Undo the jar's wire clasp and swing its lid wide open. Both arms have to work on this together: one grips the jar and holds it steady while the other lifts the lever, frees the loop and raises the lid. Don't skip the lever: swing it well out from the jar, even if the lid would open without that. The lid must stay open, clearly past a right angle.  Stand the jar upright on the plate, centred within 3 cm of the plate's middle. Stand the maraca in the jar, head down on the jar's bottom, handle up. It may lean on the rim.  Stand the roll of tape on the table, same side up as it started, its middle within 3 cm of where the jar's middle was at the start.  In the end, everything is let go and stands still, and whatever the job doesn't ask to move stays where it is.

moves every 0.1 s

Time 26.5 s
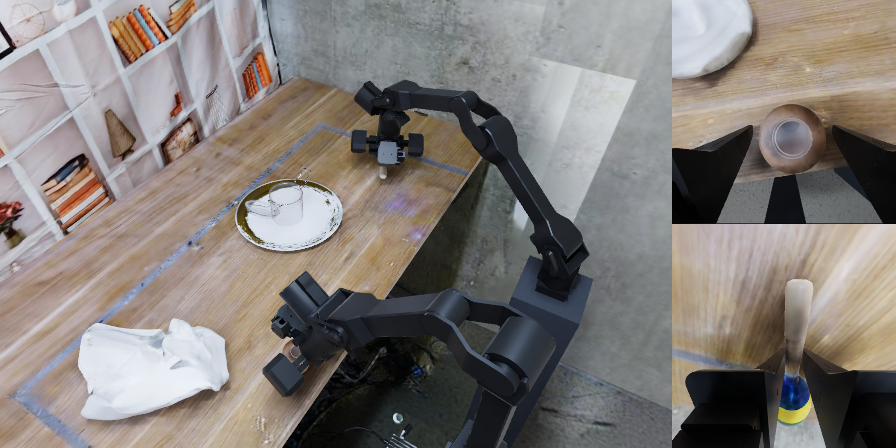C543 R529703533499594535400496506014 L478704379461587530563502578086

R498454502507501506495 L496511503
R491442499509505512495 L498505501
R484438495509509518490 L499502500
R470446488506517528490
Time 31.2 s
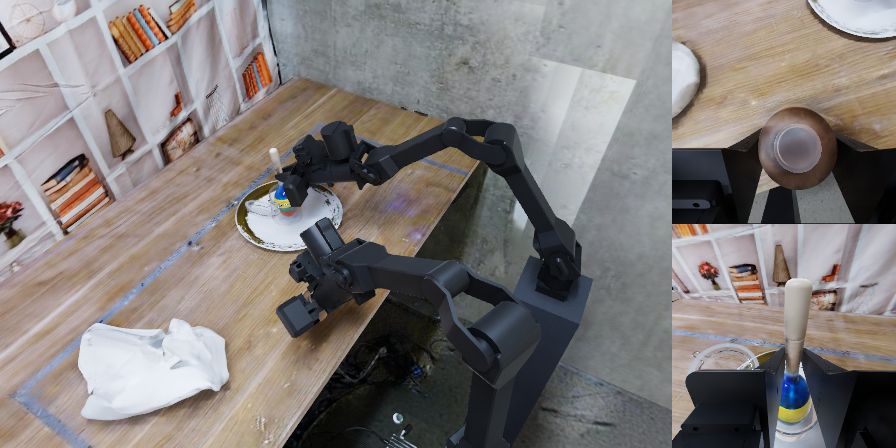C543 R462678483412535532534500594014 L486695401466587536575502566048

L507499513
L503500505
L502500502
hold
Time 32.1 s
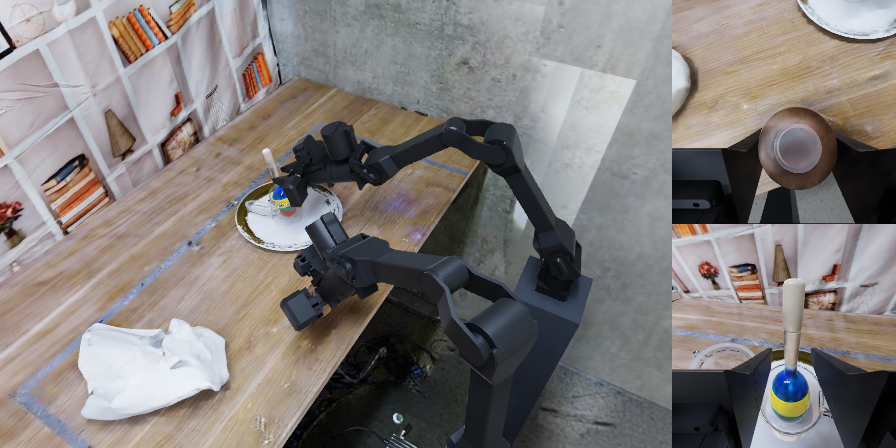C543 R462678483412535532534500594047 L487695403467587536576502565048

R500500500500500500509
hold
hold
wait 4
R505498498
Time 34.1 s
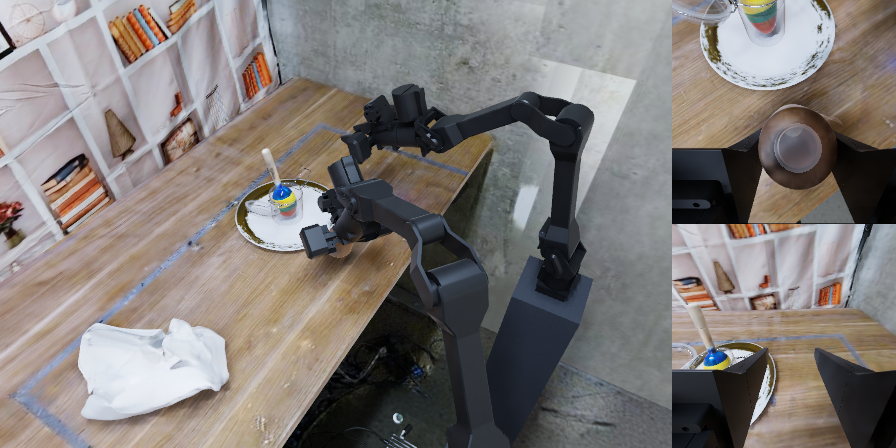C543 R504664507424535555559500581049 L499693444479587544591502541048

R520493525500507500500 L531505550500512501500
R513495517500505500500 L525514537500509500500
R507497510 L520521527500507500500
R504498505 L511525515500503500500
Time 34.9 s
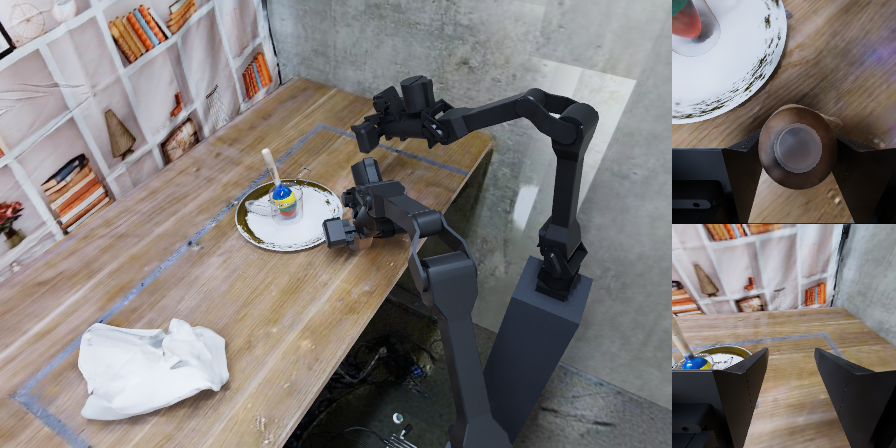C543 R509663513428535559563500577049 L510706459484587546596502529048

hold
hold
hold
L500500500500501500539
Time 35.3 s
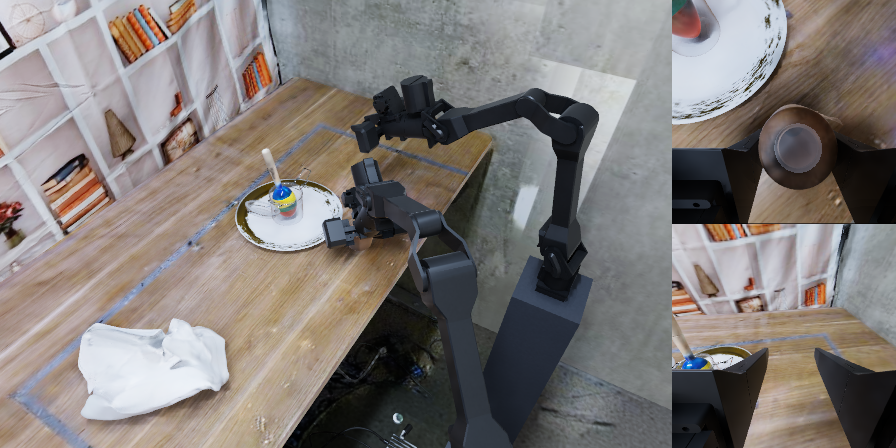C543 R509662513427535559563500577049 L509706459484587546596502529054

L500500500500501500539
L499500500500500500527
L500501499500500500505
hold
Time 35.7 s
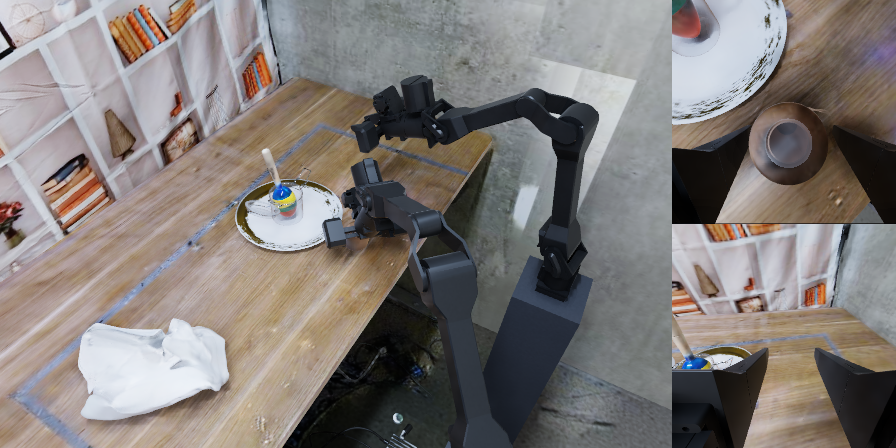C543 R509662513427535559563500577049 L509706458484587546596502529086

hold
hold
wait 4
L501493498
L501488495
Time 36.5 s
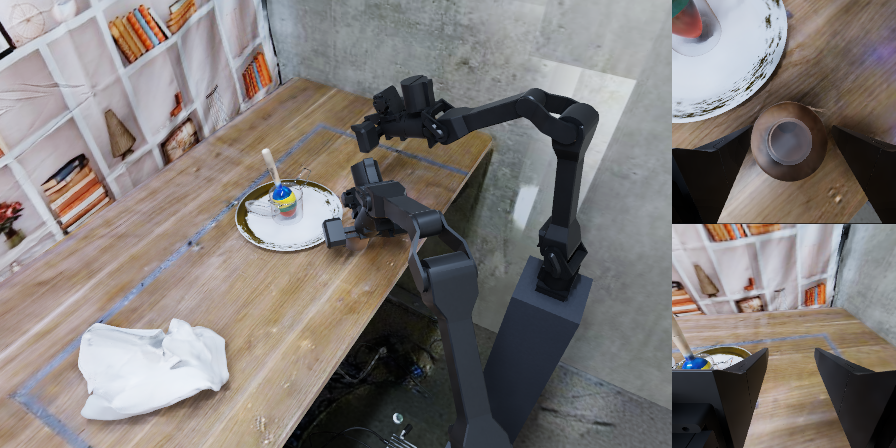C543 R509662513427535559563500577049 L509706458484587546596502529085

L504473487
L506461480
L501456468502498501500
L494457460505496502500
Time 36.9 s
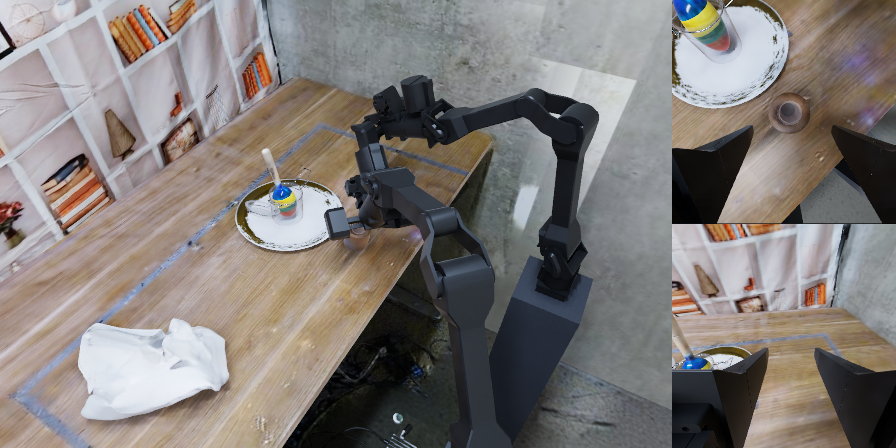C543 R509662513427535559563500577049 L510689449483586548595502530085

L485470456507494502500
L480481456509493503500
L483491462508494503500
L489494468506495503500
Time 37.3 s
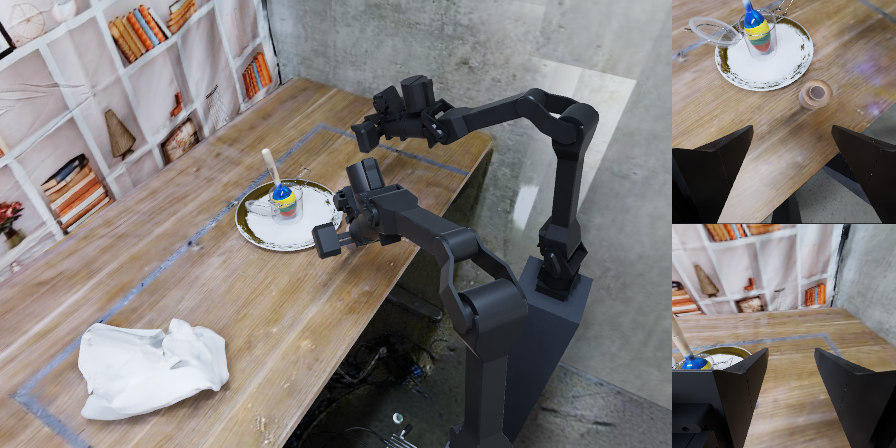C543 R509662513427535559563500577049 L503682432475580555592502539085

L495497479504497502500
L496499487502498501500
L498500495
L499500498
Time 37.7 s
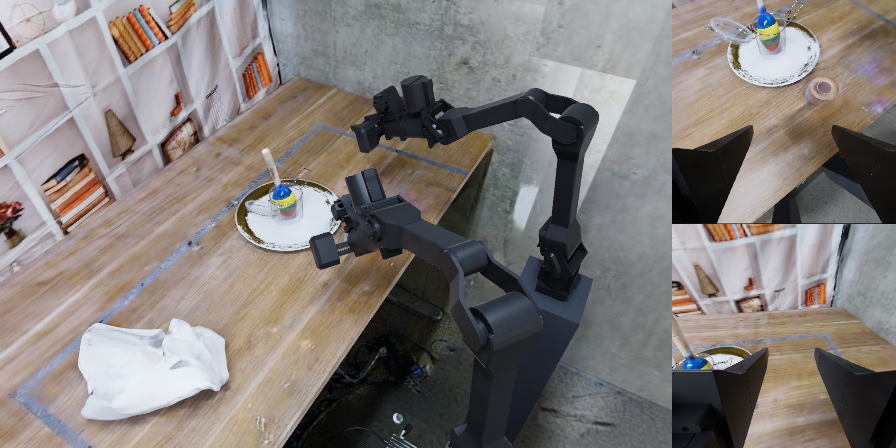C543 R509662513428535559563500577049 L502681428473578557591502541085

hold
hold
hold
hold
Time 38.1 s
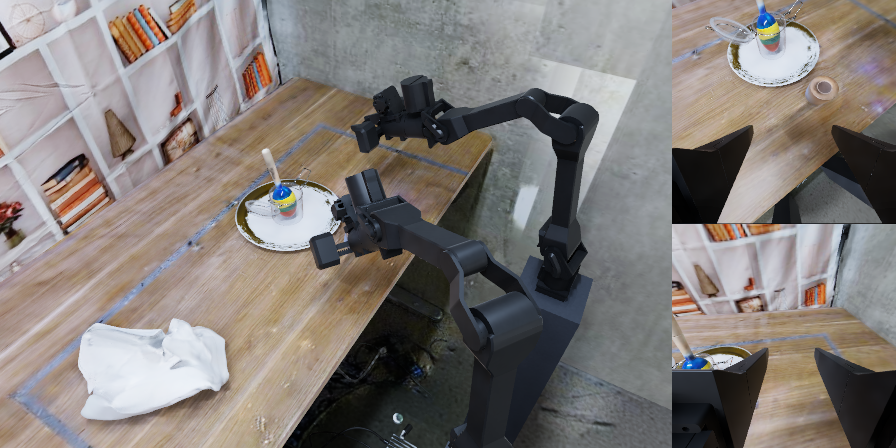C543 R509662513428535559563500577049 L502681428473578557591502541085

hold
hold
hold
hold
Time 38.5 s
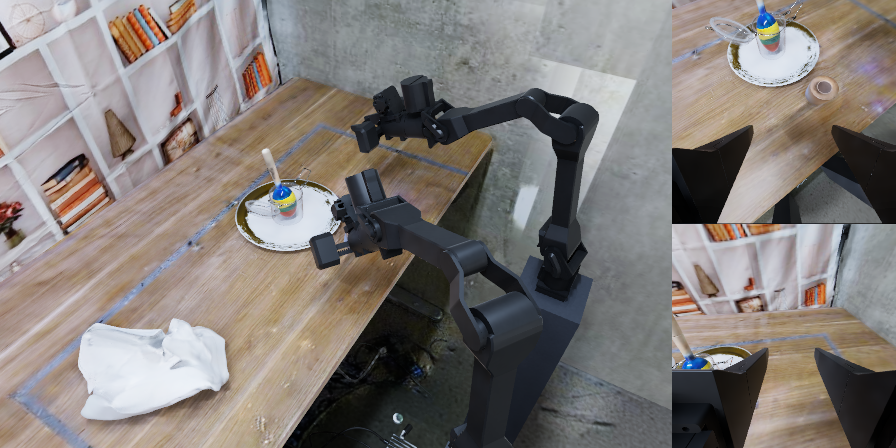C543 R509662513428535559563500577049 L502681428473578557591502541085

hold
hold
hold
hold
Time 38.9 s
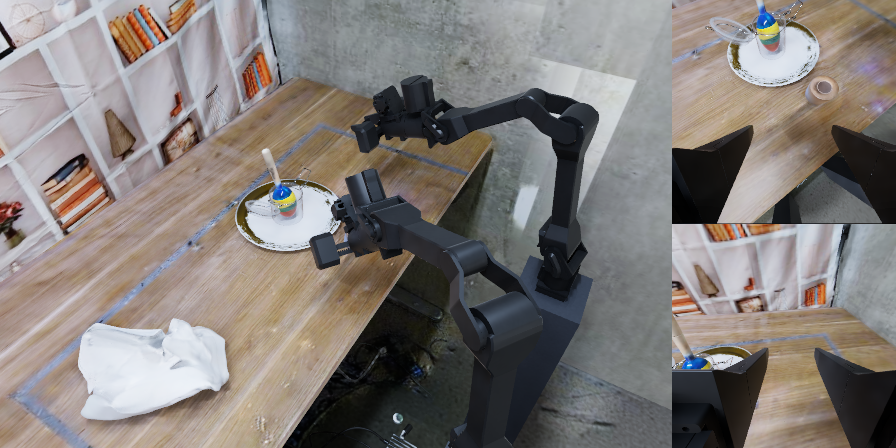C543 R509662513428535559563500577049 L502681428473578557591502541085

done
